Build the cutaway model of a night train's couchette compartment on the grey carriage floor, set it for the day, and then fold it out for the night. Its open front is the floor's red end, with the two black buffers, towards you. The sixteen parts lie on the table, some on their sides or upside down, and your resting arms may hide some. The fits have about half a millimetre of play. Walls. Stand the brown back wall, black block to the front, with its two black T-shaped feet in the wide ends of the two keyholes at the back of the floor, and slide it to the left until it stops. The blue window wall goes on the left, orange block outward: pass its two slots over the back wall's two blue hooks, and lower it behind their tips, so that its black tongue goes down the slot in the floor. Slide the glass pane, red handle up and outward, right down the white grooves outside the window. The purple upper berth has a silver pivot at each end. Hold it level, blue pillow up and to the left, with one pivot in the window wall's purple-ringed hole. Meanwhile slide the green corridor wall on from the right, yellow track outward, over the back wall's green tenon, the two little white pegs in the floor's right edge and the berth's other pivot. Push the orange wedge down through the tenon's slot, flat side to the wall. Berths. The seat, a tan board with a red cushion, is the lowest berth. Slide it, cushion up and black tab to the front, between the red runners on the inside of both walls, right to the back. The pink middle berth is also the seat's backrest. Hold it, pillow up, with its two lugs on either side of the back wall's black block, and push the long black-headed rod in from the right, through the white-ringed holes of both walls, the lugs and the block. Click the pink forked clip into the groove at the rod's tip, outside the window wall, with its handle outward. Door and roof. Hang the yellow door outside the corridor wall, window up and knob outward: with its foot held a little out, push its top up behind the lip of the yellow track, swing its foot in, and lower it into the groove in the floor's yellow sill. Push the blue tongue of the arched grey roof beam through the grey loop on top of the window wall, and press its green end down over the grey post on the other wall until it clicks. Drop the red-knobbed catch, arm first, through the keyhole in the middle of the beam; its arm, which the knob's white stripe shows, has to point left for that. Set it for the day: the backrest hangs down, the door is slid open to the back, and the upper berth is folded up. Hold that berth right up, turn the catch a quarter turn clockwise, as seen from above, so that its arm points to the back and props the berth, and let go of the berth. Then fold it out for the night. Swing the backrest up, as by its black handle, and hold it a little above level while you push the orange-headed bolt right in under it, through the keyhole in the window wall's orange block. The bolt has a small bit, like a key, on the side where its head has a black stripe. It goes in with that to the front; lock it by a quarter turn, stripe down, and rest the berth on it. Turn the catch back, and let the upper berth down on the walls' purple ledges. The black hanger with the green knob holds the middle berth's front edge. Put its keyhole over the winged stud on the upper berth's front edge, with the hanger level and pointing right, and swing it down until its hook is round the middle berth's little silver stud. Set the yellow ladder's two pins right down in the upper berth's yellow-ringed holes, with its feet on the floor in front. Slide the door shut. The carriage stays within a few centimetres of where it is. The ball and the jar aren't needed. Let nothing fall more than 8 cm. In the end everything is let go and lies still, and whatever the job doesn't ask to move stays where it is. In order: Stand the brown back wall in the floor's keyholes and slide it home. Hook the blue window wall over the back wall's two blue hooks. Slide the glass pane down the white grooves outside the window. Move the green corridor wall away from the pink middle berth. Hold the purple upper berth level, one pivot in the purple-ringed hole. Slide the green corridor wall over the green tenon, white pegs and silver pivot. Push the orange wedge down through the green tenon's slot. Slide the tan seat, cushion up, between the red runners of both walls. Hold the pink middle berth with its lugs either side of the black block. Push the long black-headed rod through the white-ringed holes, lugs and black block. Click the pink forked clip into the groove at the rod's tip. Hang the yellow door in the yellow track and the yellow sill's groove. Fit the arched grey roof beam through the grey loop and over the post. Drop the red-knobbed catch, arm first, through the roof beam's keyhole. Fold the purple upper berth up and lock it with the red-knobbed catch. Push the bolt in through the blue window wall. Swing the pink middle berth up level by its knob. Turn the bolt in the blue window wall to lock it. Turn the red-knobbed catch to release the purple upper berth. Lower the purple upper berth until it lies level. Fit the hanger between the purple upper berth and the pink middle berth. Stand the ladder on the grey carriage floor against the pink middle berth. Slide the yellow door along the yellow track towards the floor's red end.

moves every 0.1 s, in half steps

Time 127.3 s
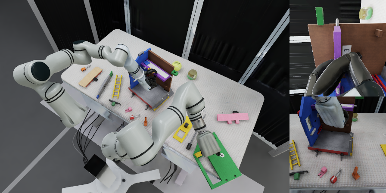C556 R583725327556579523538500408039e541636339 L516694419560509580494600494011e427647413

R502506498
hold
hold
hold
R502514500
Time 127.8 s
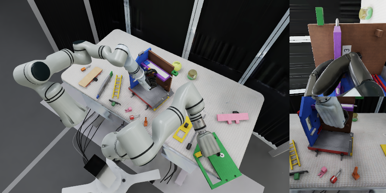C556 R583726327557579523538500407039e541638339 L516694419560509580494600494011e427647413

R504524500
R502526500
R502514498
R502512498
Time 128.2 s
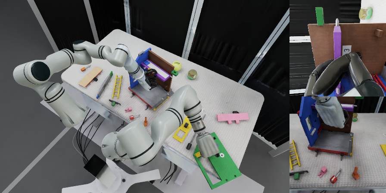C556 R583730327556579523537500407039e540642339 L516694419560509580494600494011e427647413

R504512500
R502514500
R502514500
R502514498
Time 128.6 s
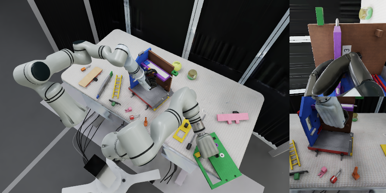C556 R583733328556579523537501407039e539645339 L516694419560509580494600494011e427647413

R504514498
R504508498
hold
hold
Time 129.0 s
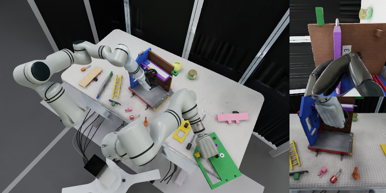C556 R584734327556579523537500407039e538647339 L516694419560509580494600494011e427647413

R502498500498498500461
R500500500498498500461
R500500500500500500485
R500498502500500500485
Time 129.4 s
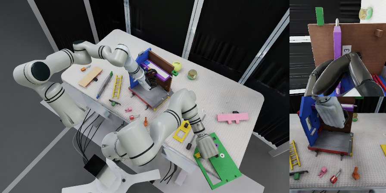C556 R584734327556579523538500408020e538646339 L516694419560509580494600494011e427647413

R500498502500500500485
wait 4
R500490500
R500480500
R495462508504500502490
R490448515506500503490
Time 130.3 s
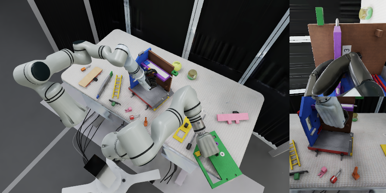C556 R583729328555580524538502408020e541640339 L516694419560509580494600494011e427647413

R476440544516498506490
R459444566525496511490
R459456566525496513490
R469468553521498510490
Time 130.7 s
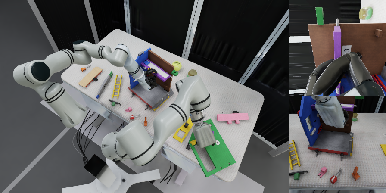C556 R576719340549579537539518410020e544626337 L516694419560509580494600494011e427647413

R471474547519498508490
R471476549519498508490
R469476549519498508490
R469476547517498508490
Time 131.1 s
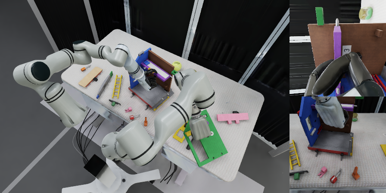C556 R569714349544576548539532414020e545619335 L516694419560509580494600494011e427647413

R471476547517496510490
R471474549519496510490
R469472551521498510490
R466472555521498510490
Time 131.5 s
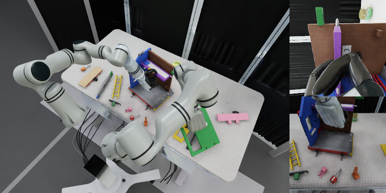C556 R563709360538572559538546420020e545614333 L516694419560509580494600494011e427647413

R464470557521496510490
R476480538514498505490
R478480538515498508490
R471476547519498510490
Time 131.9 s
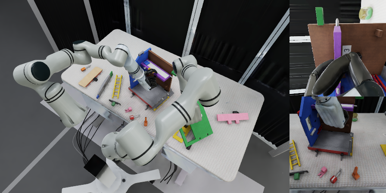C556 R558704369532566568537557427020e546610331 L516694419560509580494600494011e427647413

R466470557523498512490
R479482534513498507490
R479482534513498507490
R469476545519496510490
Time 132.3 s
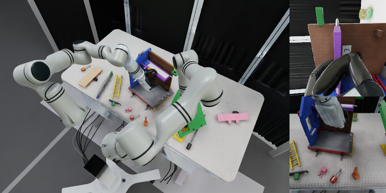C556 R552699378527559576534568435020e546608329 L516694419560509580494600494011e427647413

R469474551523496512490
R476480540524494517490
R481484532528490519490
R492492517530490521490
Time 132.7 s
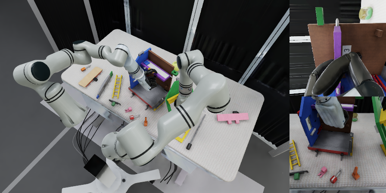C556 R547695386513544589527584454020e551607320 L516694419560509580494600494011e427647413

R499498506530488521490
R504502498530490521490
R502502500530490523490
R502502500530488523490
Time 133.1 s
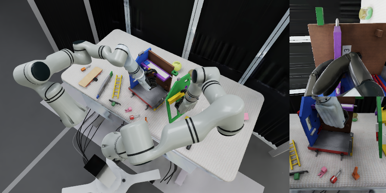C556 R547695386499528596519594472020e556611306 L516694419560509580494600494011e427647413

R504500502530490523490
R502502502530492523490
R502502504530492523490
R493504509522494518490
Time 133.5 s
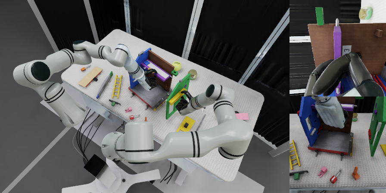C556 R546695387487508599506600493020e559621295 L516694419560509580494600494011e427647413

R486504519517496516490
R480504522509496509490
R484504519
R484502517
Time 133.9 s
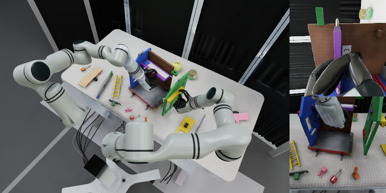C556 R543696390486502599501600498020e560626295 L516694419560509580494600494011e427647413

R484502515
R487504511
R491502507
R491502507
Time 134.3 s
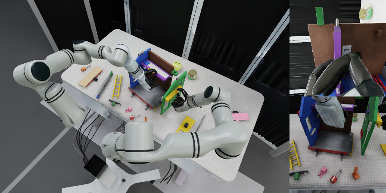C556 R541696392486502599501600498020e560626297 L516694419560509580494600494011e427647413

R489502509
R487502511
R491502507
R494502503
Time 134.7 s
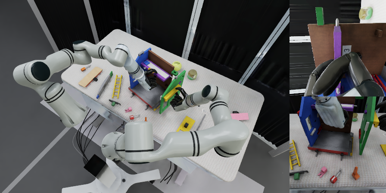C556 R540696394485502599501600498020e560626298 L516694419560509580494600494011e427647413

hold
hold
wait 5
R498500504
R493502507
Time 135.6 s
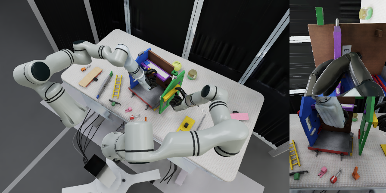C556 R539697394486501599501600499020e560627299 L516694419560509580494600494011e427647413

R493502507
R493502507
R493502509
R491502509
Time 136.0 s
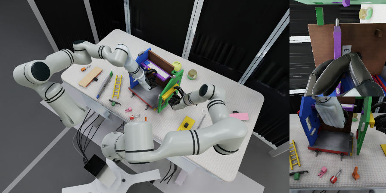C556 R538697396485501599501600499020e559627300 L516694419560509580494600494011e427647413

R493500507
R493500507
R493500507
R493500505
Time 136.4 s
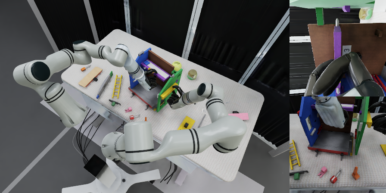C556 R536697397486501599501600499020e559627302 L516694419560509580494600494011e427647413

R493500505
R493500507
R493500509
R491500509
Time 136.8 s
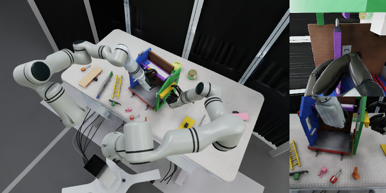C556 R535697399485501599501600499020e559627303 L516694419560509580494600494011e427647413

R495500508
R493500505
R493500507
R493500507
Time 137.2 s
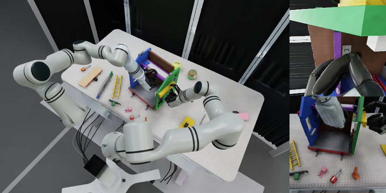C556 R533697400485501599501600499020e559627304 L516694419560509580494600494011e427647413

R495500506
R497500506
R497500506
R495500506
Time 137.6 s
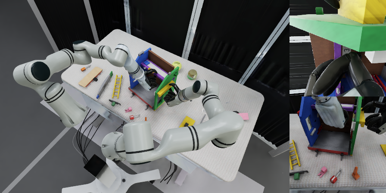C556 R532697401485502599501600499020e559627306 L516694419560509580494600494011e427647413

R495500506
R493500507
R500500500
R500500500
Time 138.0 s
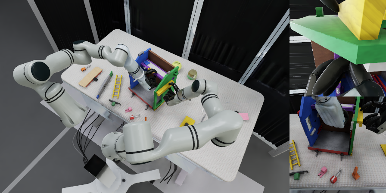C556 R532697402485501599501600499020e559628306 L516694419560509580494600494011e427647413

hold
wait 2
R500500500502496500490
R498500502504492502490
hold
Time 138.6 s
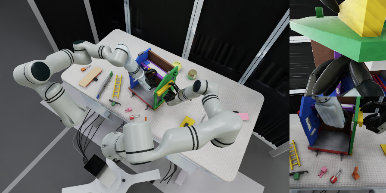C556 R531697402482500598500600500020e559629306 L515694419560509580493600494011e427647413

hold
hold
hold
R498500502
R496500504
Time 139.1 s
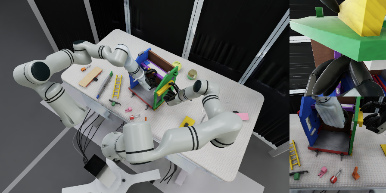C556 R531697402482500598500600500020e559629306 L515694419560509580493600494011e427647413

R493500505
R500500500
R500500500
hold
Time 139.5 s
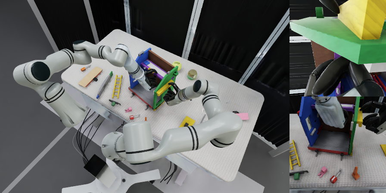C556 R531697402482500598500600500020e559629306 L516694419560509580494600494011e427647413

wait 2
R500502504
R499502506
R500502504
hold
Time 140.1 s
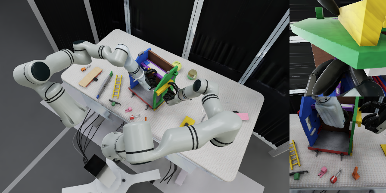C556 R531697403482500598499600500020e559630307 L515694419560509580494600494011e427647413

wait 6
R500502502
R496500504
R496500504500498500490
hold
hold
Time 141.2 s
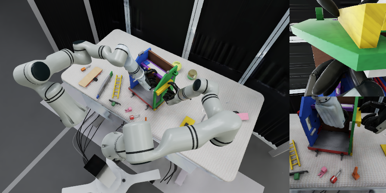C556 R531697403481500598499600500020e558630307 L515694419560509580494600494011e427647413

hold
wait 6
L500500500500502500520
L500500500500502500520
L500500500500500500512
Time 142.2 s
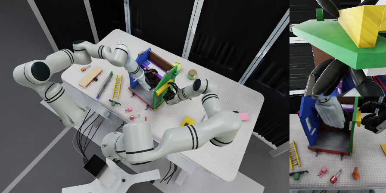C556 R531697403481500598499600500020e558630307 L516694419560509579493600494019e427647413

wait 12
R498498500
hold
hold
hold
hold
hold
R498498500500500500520
R498498500500500500520
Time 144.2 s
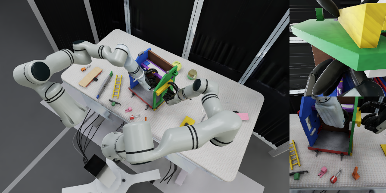C556 R530697403481500598499600500026e558630307 L516694419560509579493600494020e427647413

R500498500502500500515
R504500500500500498505
R504502498
R504502498
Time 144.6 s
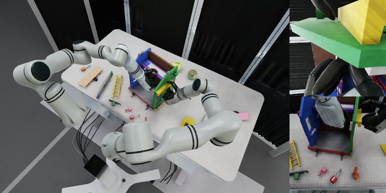C556 R530697403481499598499600501028e558630307 L516694419560509579493600494020e427647413

R504504498
hold
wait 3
R498500502
R496500504
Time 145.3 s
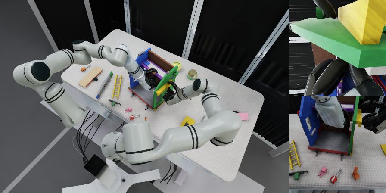C556 R530697403481500598500600500028e558630307 L516694419560509579493600494020e427647413

R494500503
R493500505
R494498503
R496498504
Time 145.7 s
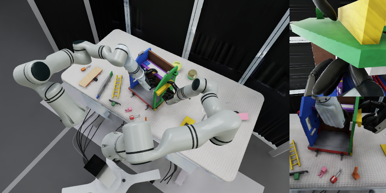C556 R530697404481500598500600500028e558630308 L516694419560509579493600494020e427647413

hold
hold
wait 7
R498500502
R496500504
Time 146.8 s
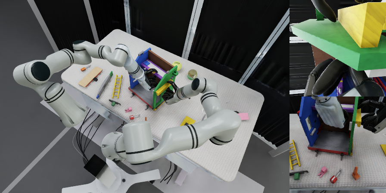C556 R529697404481500598500600500028e558630308 L516694419560509579493600494020e427647413

R500500500
hold
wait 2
R503500490 L498500500
R504500482 L496500500
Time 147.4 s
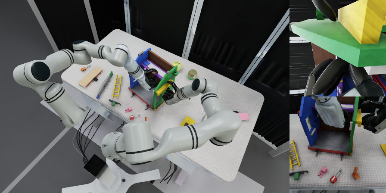C556 R529697403481500598500600500028e558630307 L515694419560509579493600494020e426647413

R508500465500502502500 L486500495
R511500453500504504500 L477498492
R505506450495508510500 L461500488502502504500
R494508457492514515500 L447502485503504506500
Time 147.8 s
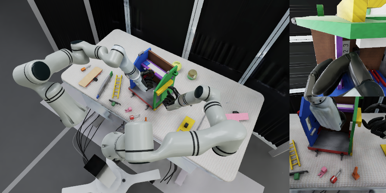C556 R530698394485501599494600498028e559630299 L510694417561509579492600495020e423648414

R483510466488518523506 L437514486507508513500
R479512474487520525506 L433522487508514519500
R482510482492514517500 L452518493507510515500
R480510482492512517500 L454518495509510515500
